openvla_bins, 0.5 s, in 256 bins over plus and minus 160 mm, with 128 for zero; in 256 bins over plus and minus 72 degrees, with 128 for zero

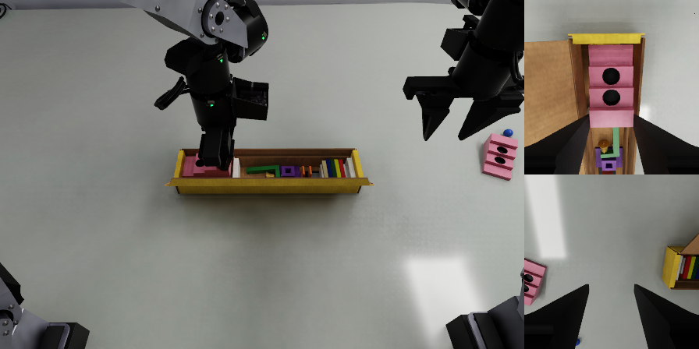R 265 -60 488, 1 62 79, -100 1 0, 49. L -61 -32 554, 5 62 79, 1 -79 62, 44. Camera 471, 0 -62 -78

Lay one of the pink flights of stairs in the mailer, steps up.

128 128 128 128 128 128 144 129 134 136 128 126 130 163
